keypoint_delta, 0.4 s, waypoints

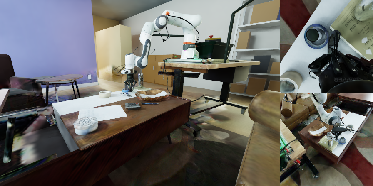R -91 285 1242, 2 99 13, 99 0 -16, 12. Camera 330, 0 26 97, 100 0 0

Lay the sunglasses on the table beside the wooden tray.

R566431418516500499493500498
